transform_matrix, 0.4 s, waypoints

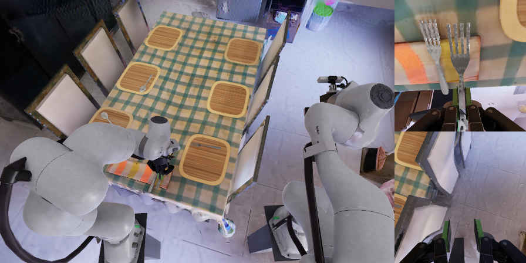R 347 -440 389, 48 0 -88, -1 -100 0, 39. L 235 213 71, -34 11 -94, -35 -94 1, 11. Camera -157 43 1134, 51 -2 -86, -5 -100 -1
right matrix: 0.876 -0.005 0.482 0.347 -0.004 -1.000 -0.004 -0.440 0.482 0.002 -0.876 0.389; gripper: 0.039
left matrix: 0.877 -0.345 -0.335 0.235 -0.327 -0.938 0.111 0.213 -0.353 0.013 -0.936 0.071; gripper: 0.011

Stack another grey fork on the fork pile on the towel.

right matrix: 0.874 -0.008 0.486 0.346 -0.009 -1.000 0.000 -0.441 0.486 -0.004 -0.874 0.389; gripper: 0.040
left matrix: 0.877 -0.354 -0.325 0.235 -0.331 -0.935 0.128 0.219 -0.349 -0.005 -0.937 0.073; gripper: 0.000
